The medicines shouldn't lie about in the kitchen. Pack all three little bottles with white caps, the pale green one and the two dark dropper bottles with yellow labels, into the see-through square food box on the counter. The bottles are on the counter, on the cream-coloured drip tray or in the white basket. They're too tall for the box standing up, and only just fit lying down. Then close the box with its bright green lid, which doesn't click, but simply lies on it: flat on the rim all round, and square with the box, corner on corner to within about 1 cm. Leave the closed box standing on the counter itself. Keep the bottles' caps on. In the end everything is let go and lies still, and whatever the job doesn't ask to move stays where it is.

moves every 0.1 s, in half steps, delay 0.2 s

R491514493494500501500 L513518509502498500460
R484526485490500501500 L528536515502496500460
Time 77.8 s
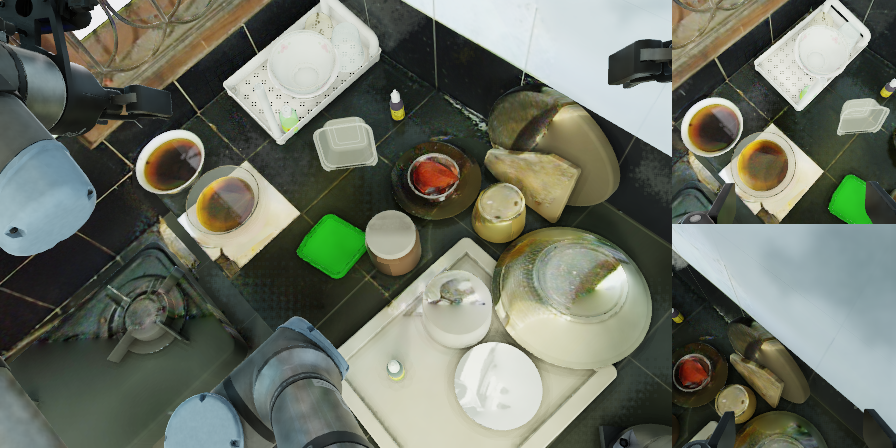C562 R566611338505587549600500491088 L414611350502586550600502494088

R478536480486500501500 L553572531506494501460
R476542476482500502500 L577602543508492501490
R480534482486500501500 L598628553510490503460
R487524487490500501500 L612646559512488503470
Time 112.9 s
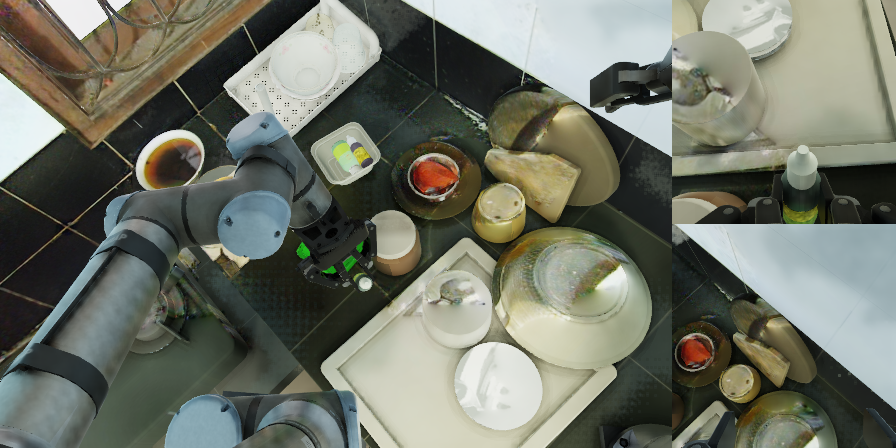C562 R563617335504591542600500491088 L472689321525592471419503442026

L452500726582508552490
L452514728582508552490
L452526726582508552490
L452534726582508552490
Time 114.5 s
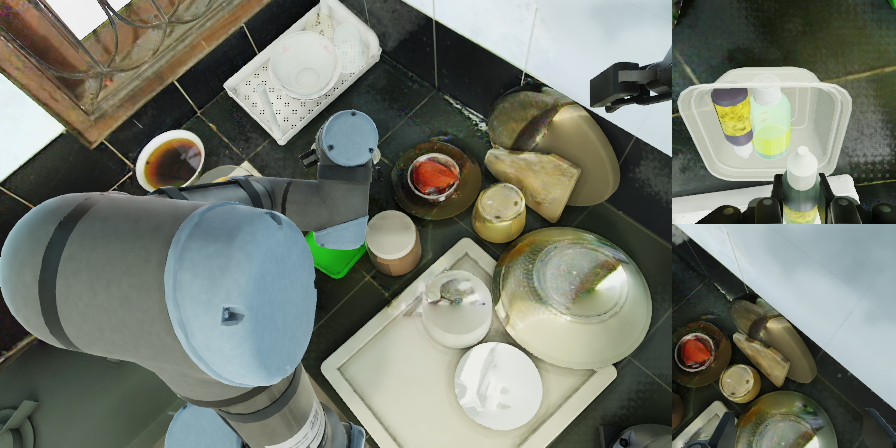C562 R563617335504591542600500491088 L457698389473581552412500453026

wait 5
L500514500
L500532498
L500542498
L498550496
L498548496
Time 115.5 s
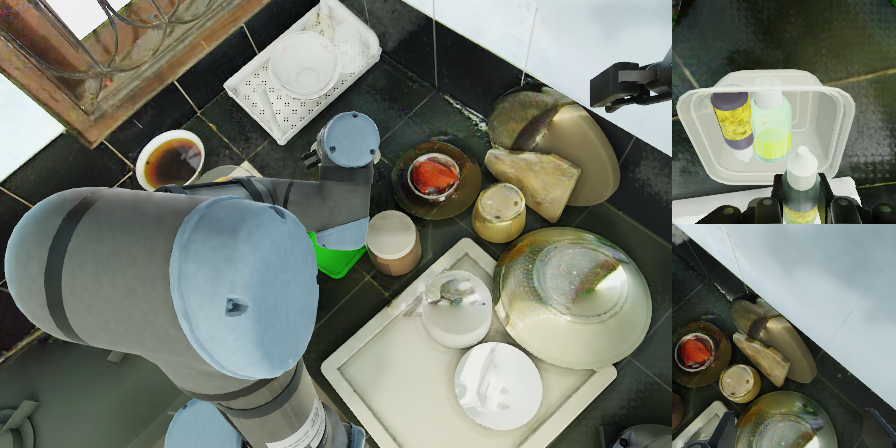C562 R563617335504591542600500491088 L457700389472581552412500453026

L498546496
L500534496
L500522498
L500514498500500500514
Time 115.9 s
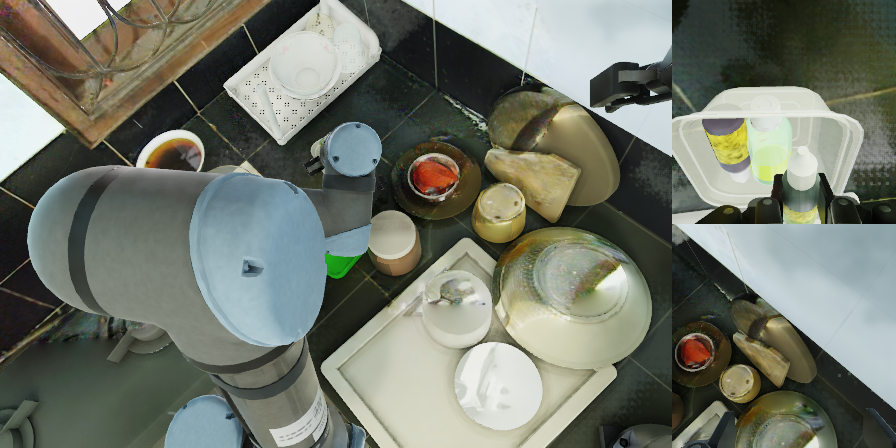C562 R563617335504591542600500491088 L457706389472581552412500453026

L500508498500500500508
L498506498500500500508
L498504498500500500508
L498504498500500500508
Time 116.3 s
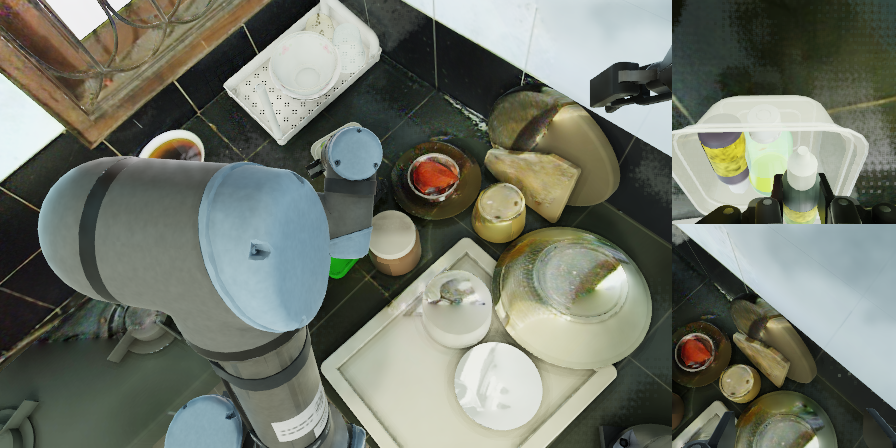C562 R563617335504591542600500491088 L457707389473581552412500453026

L498502496
L500502496
hold
hold
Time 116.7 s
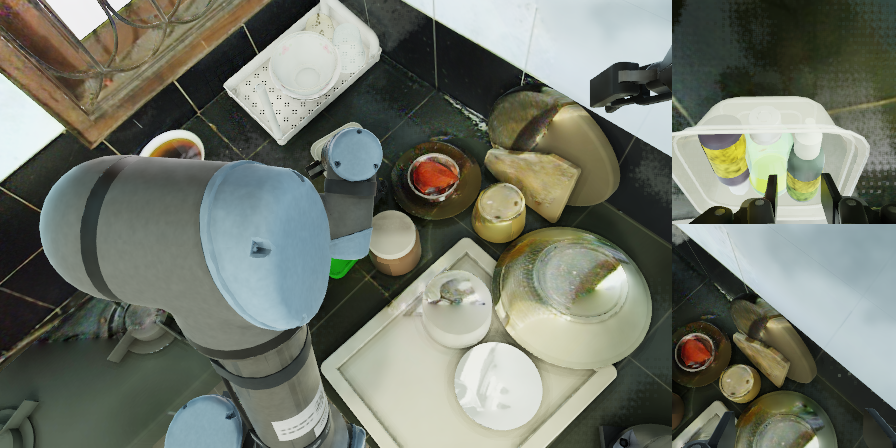C562 R563617335504591542600500491088 L457708389473581552411500454033

hold
R475500507496504502460 L500480498
R451498513490508503460 L498458498500498498500
R404494524482514506460 L494454479499482490506
R365490533475520509490 L490454461498464482506
R329490543469526511460 L481472428499434466506
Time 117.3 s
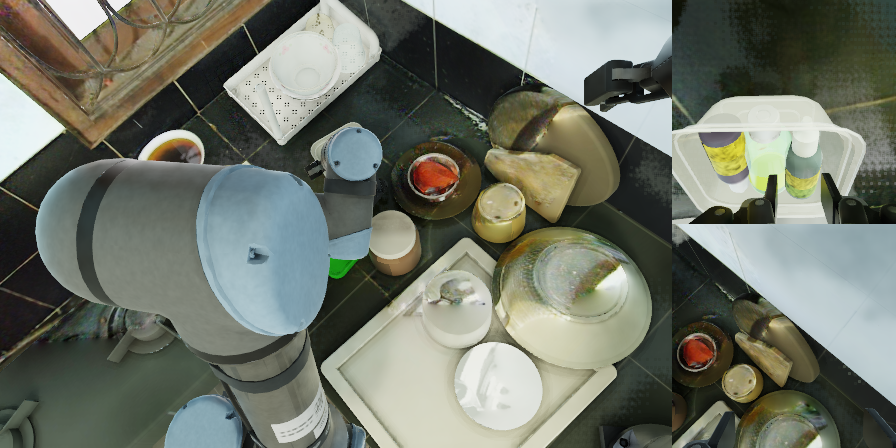C562 R559617336504592540599501489079 L457705388472581552412500453033

R308488549465530513469 L474490398497408454506
R300502550463530514484 L469504374496386444500
R300516550463530514485 L468514360496374438500
R312544547465528512488 L467518353494368436500
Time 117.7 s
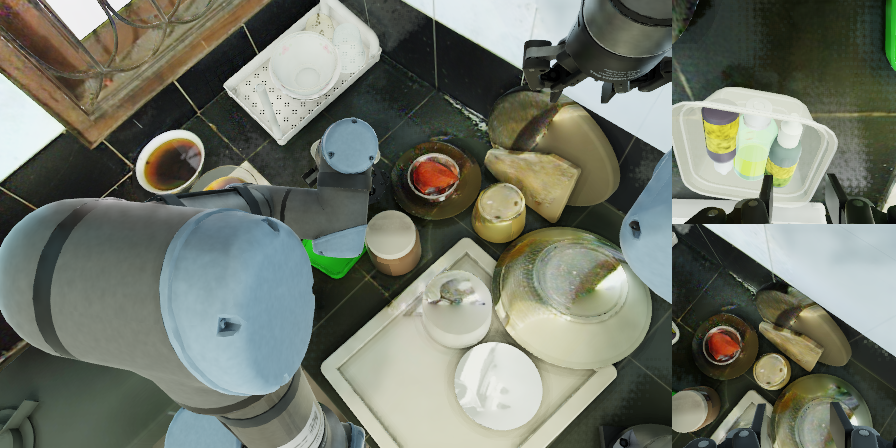C562 R539615341503596527597504478044 L455702379471586543429512430040

R323568544469526511500 L467522349493364434500
R341602538471524509500 L467522349493362432500
R355630536475522509500 L467522347495362432500
R371656533477520508500 L469522348495362432500
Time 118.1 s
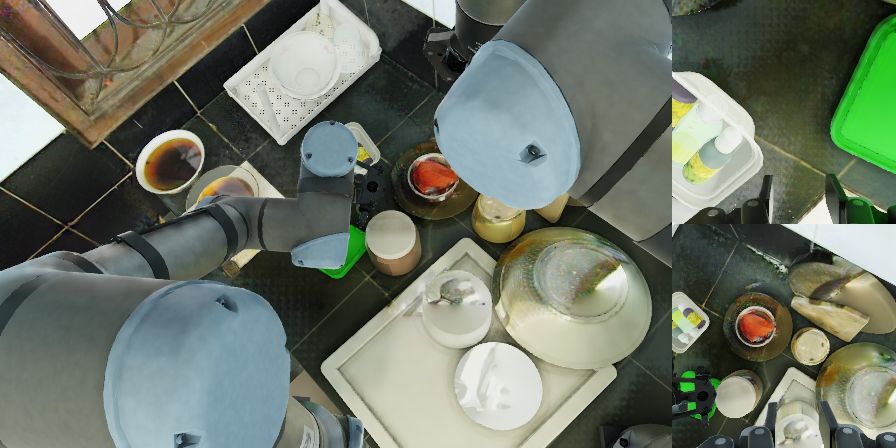C562 R517621347500599513594504466032 L450704362477594526481522404040

R380676530479518508500 L471522348495362432500
R390692527481518508500 L474522356496368436500
R394700525481516508500 L474520364494374438500
R396704524481516508500 L481518387495396448500
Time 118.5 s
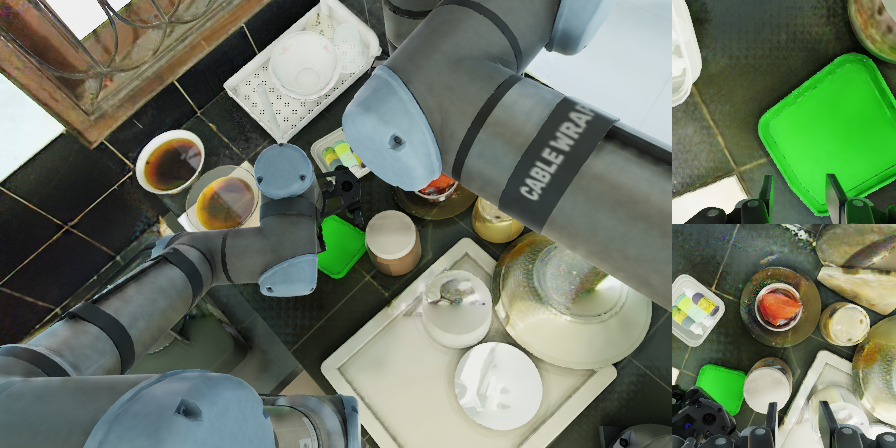C562 R501639351497600504591504458032 L446707344493598516542517411040

R398704522480516506500 L485514409496416458500
R398706522480516506500 L492510440497444472500
R398706522480516506500 L496506464498466482500
R398706524480516506500 L498504480499482490500
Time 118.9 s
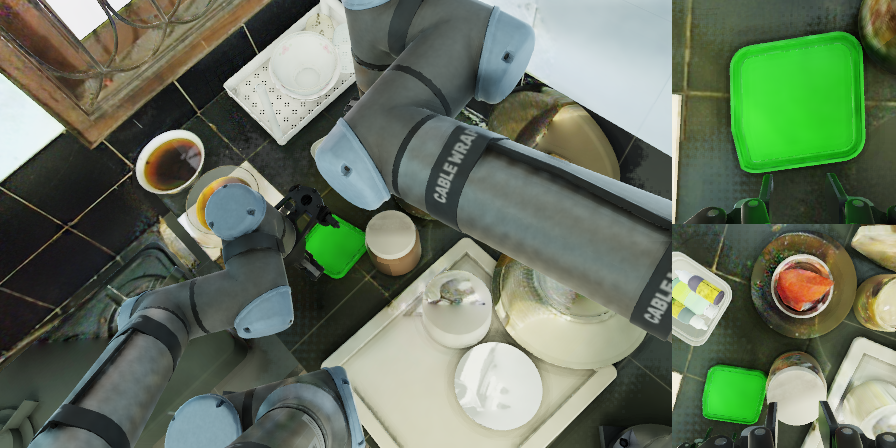C562 R489663354494600496588503452032 L443709331507599514577503436040

R400706524481516508500 L499502490499490494500
R404698524483514508500 L500502496
R408690521482514506500
R423658518486512505500
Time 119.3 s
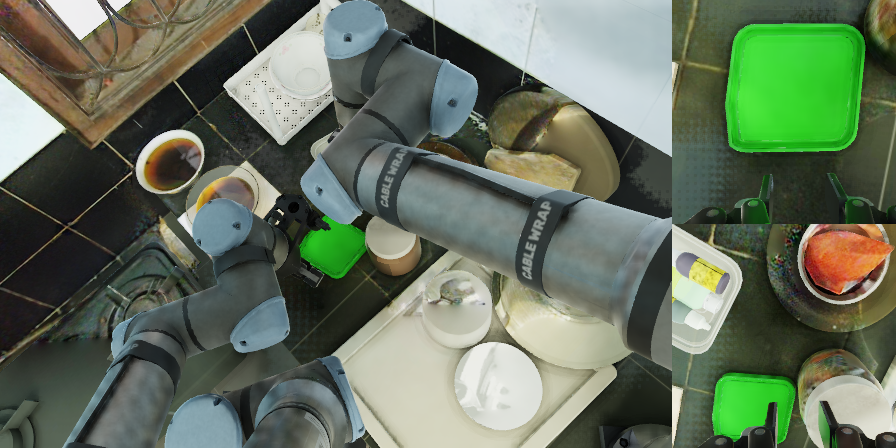C562 R477688357491599489584502446032 L443709329510599514582500442040

R435628514488510505500
R457586510492506503500
R473554507496504502500
R484530504
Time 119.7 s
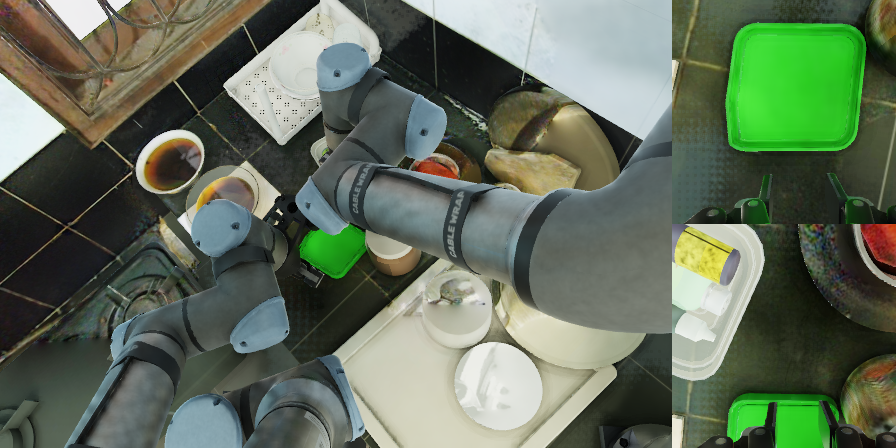C562 R468706359488598484581500442032 L443709329510599514582500443040

R492514501
R494508501
R496504500
hold
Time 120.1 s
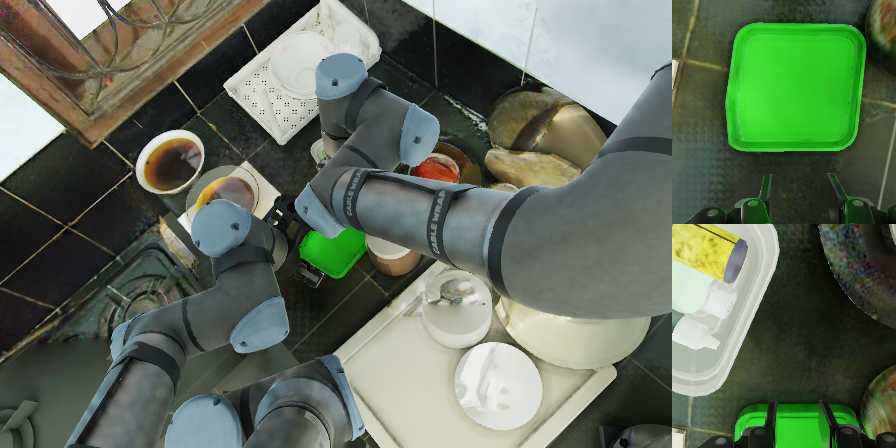C562 R466709360487598483581500441032 L443709329510598514582499443040

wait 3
R500524500 L500520502
R500546500500502500500 L500538504500502500500
R500556498 L501548506
R500562496 L501554508
R497550490 L503546508
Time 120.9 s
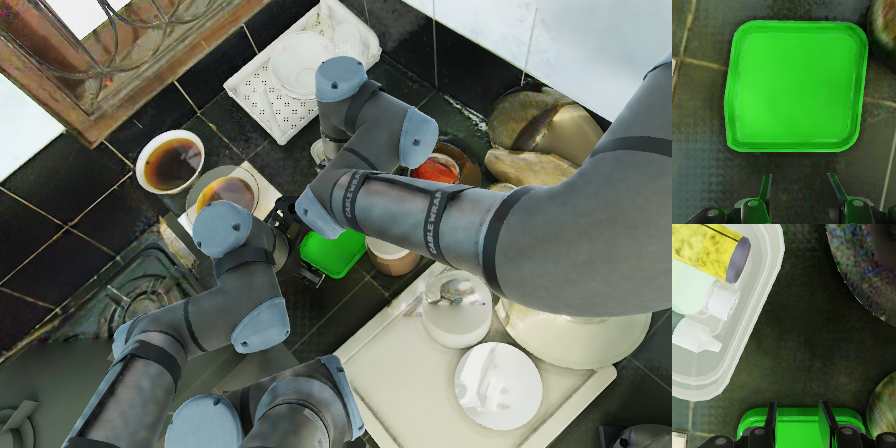C562 R466712360487598483581501441032 L443712329510599514582499443040

R495536486 L505540508
R492524483 L507526509
R490514481 L509516511
R492508485 L509508513
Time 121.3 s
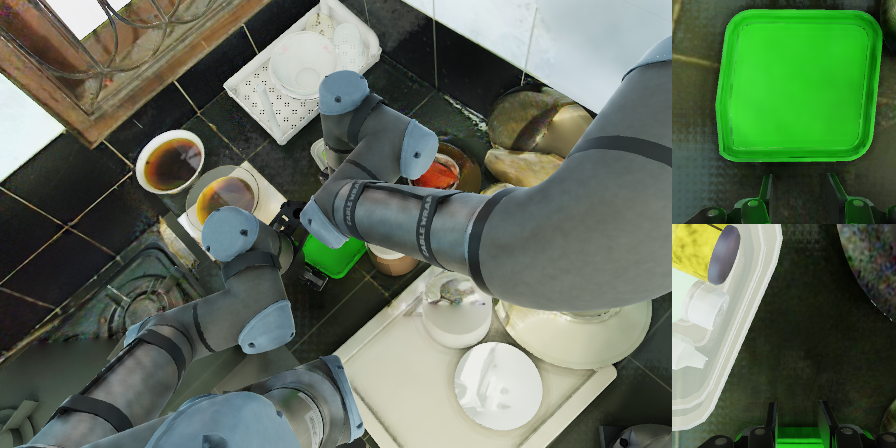C562 R465718359487598484580501441032 L444718330511599514582499442040

R495504490 L510504515
R499502494 L506500516
R502502496 L503500512
L503500508
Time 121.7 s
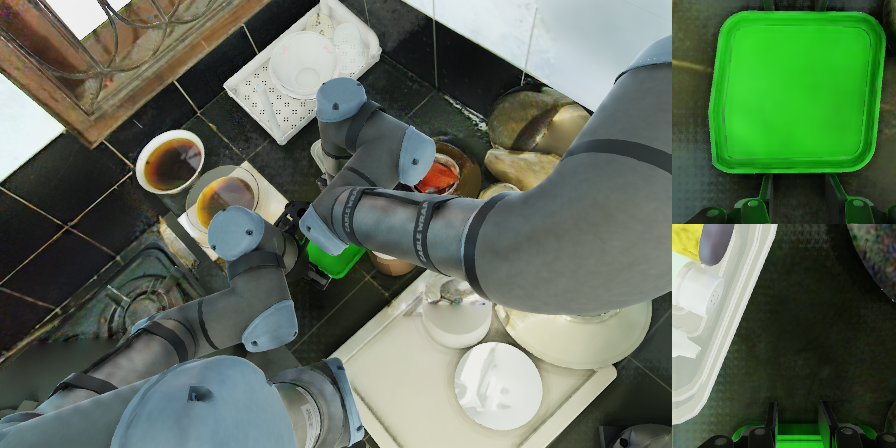C562 R464719357487598484580501441032 L445719331511599513582499442040

R500500500 L500500500
hold
L500498498
L493498491
L493498491
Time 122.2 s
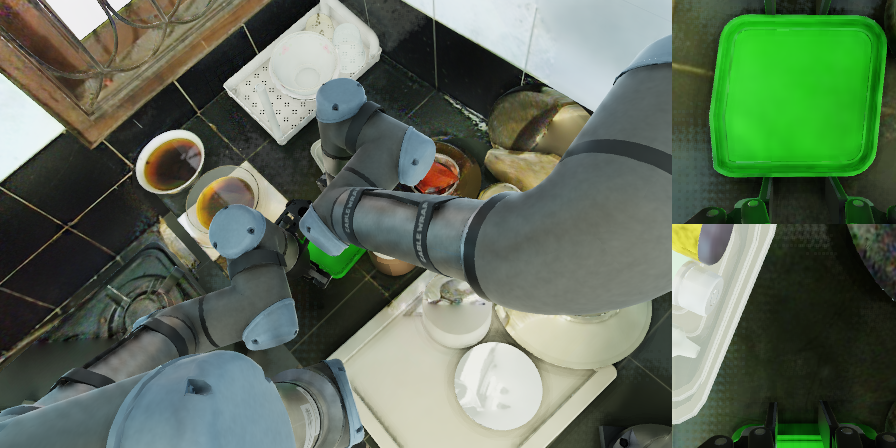C562 R464719358487598484580501441032 L445719331510599513582499442040

L493498493
L495498494
hold
hold
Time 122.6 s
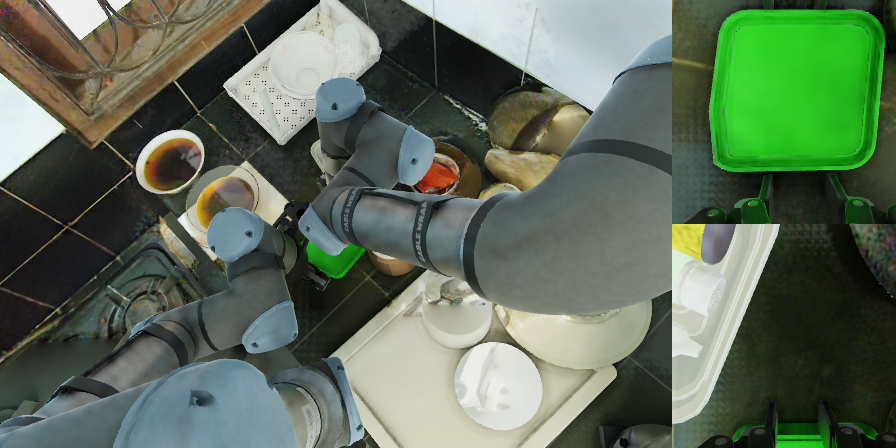C562 R464719358487598483580500441032 L444719330511599514582499442040

hold
hold
hold
hold
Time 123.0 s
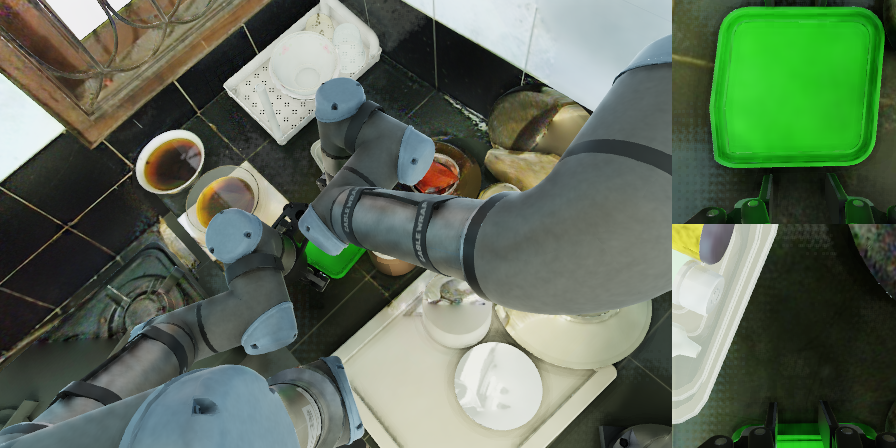C562 R464719357487598483580500441032 L444718329511598514582499442040

L504500504
R500502500 L505500508
L507500509
L507500513
R500502498 L507500513
L505500514
R498502496 L505500512
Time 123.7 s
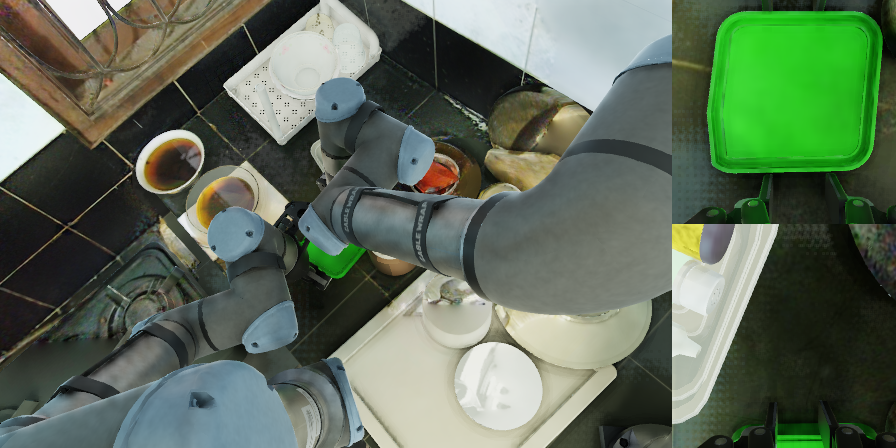C562 R464719357487598483580500441032 L445719330511598514582499442040

R498500496 L505498512
R500500500 L500500500
hold
hold
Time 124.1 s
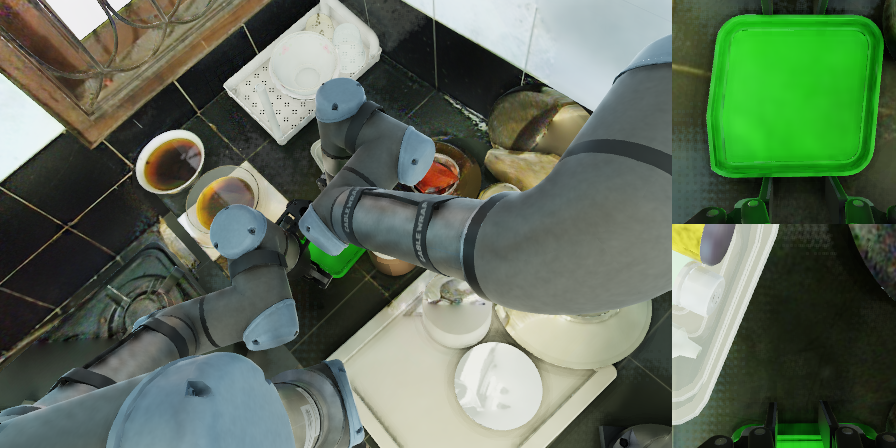C562 R464719358487598484580501441032 L445719331510599513582499442040

hold
hold
hold
hold
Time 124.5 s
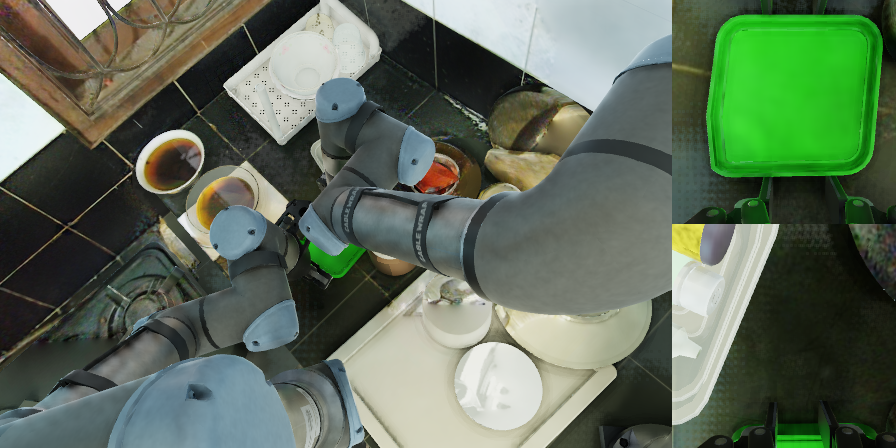C562 R464719358487598484580500441032 L445719331510599514582499442040

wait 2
L500498500
R498500498 L502498502
R498500496 L502496502
R496500496 L502496504
R495498494 L502494504
R495496494 L503492506
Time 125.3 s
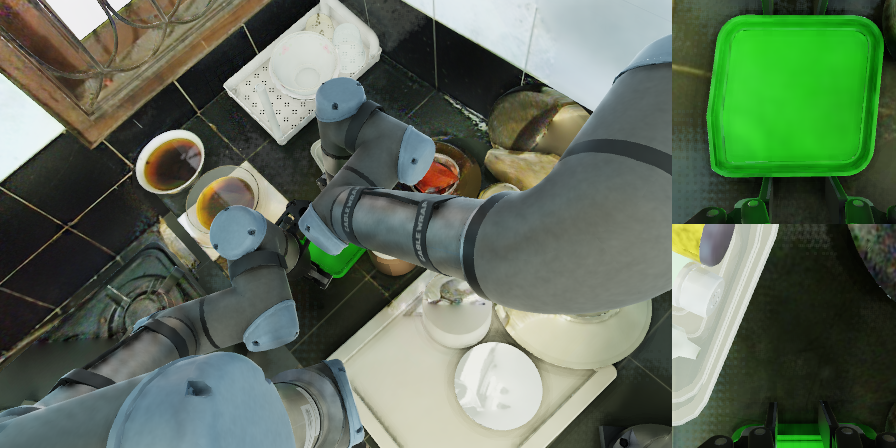C562 R464719358487598483580500441032 L445719331511598514582499442040

R495492494 L503490506
R495490494 L503486506
R495486494 L503484506
R495484494 L501482506
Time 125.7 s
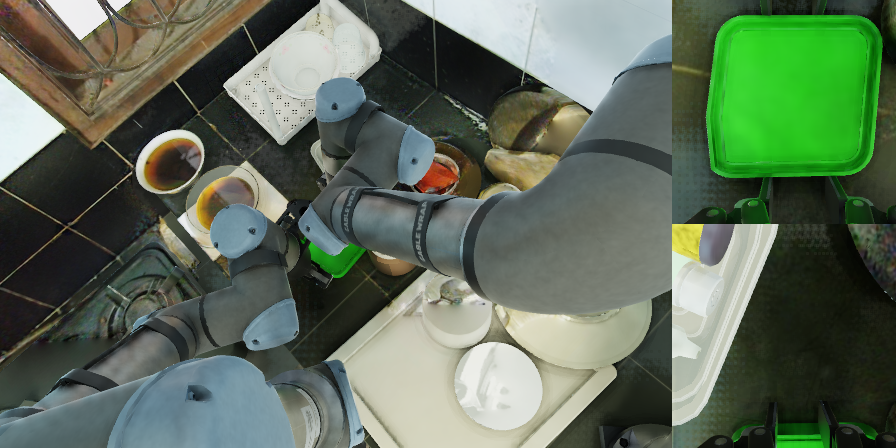C562 R464719358488598483580500440032 L445718331510599513582499442040

R496484496 L501486506
R494488497 L501488506
R494490497 L501492506
R494492497 L501494506
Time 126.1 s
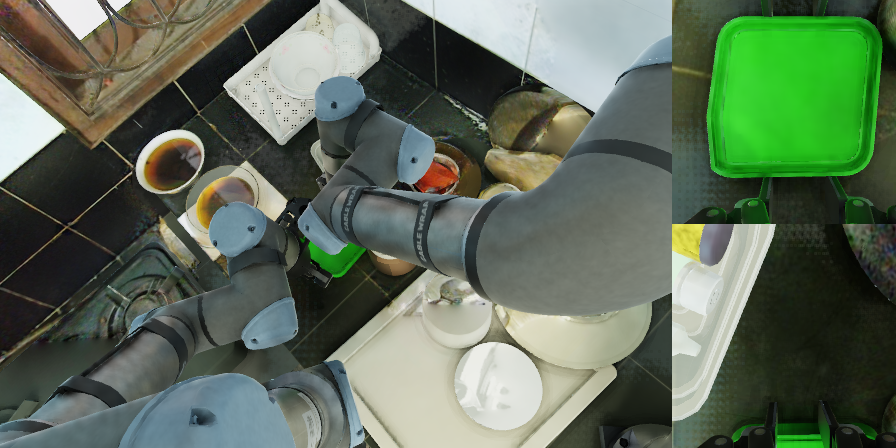C562 R464718357488598483580500440032 L446717331510599513582499442040

R494494497 L501494506
R494494497 L501494506
R494494497 L501494506
R494494497 L501494506
R496494496 L501496506
R496494496 L501496506
R496494496 L501496506
R496494496 L501496506
R496494496 L501496506
R494468499 L501470510
R494442501 L503446514
R496416504 L504418518
R497396508 L504398522
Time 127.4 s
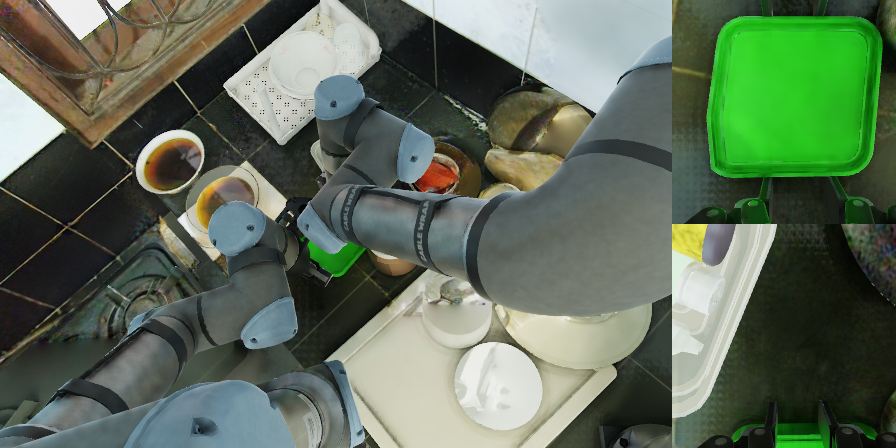C562 R464716358488598483580500440032 L445716331510599513582499442040

R500396522500504502500 L506398538502504500500
R506402536500508502500 L505404552502508500500
R514428563500516502500 L508428584502516500500
R523450586500524502500 L511450613502524500500
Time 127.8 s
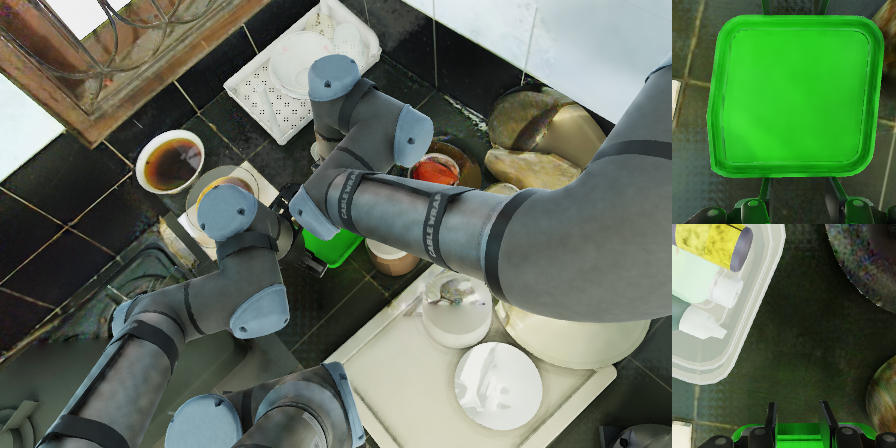C562 R464705360488598484580500440032 L445705333510599513581499442040

R526470604500530502500 L512470638500530500500
R532486615500534500500 L513484651500534500500
R532494623500536500500 L514492661502538500500
R533498625500536500500 L514496665502538498500
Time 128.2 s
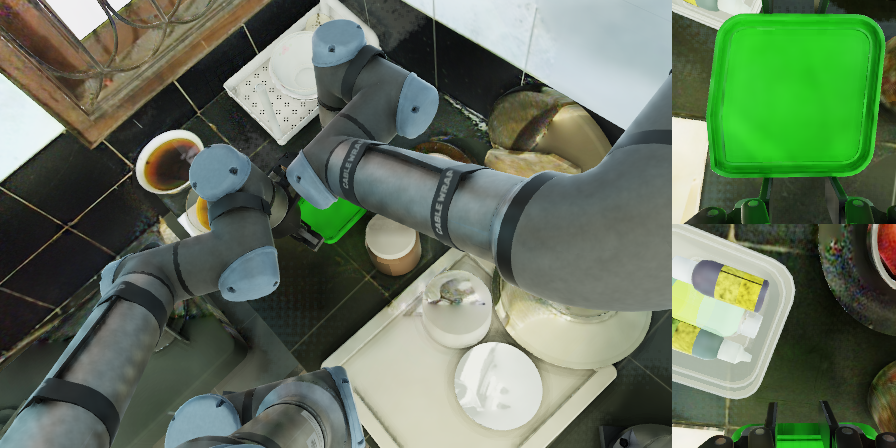C562 R468699371486598486573501432032 L446700346511599511575499434040

R533500627500536500500 L517498669502540498500
R533502627498536500500 L517498669502538498500
R529502614498532502500 L517498653502534498500
R524502598498530502500 L517498635502530498500
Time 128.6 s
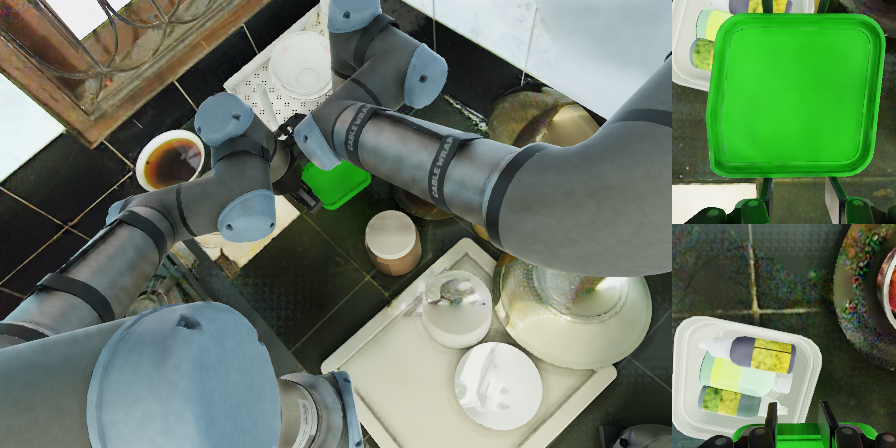C562 R472699386484598488562501421032 L447700365513599509564499423040

R515500569498520502500 L514498597502522500500
R508500541500514502500 L512498563502514500500
R500500520500508500500 L510496537502508500500
R497500506 L508496519
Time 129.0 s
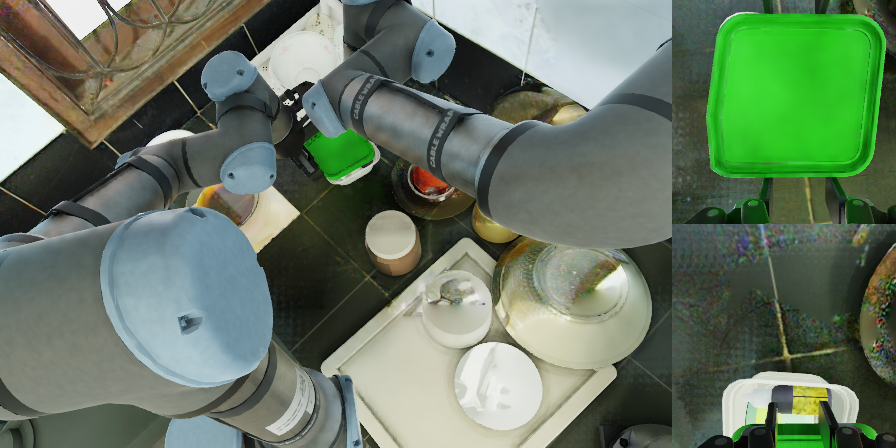C562 R476699398482598490553500415032 L448700380514599508555499416040

R494498501 L507496511
R494498497 L507494507
R494498497 L507494505
R492500497 L507494505
